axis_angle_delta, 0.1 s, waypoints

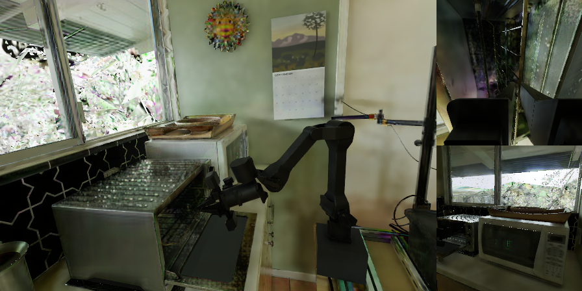R 417 188 151, 91 22 -34, -34 -5 -94, 6. Camera 103 754 499, 38 -90 -22, -92 -37 -7

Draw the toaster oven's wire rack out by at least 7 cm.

position: -2.0 -0.2 0.0; rotation: 0.37 -0.87 -0.33 0.2; gripper: 0.0
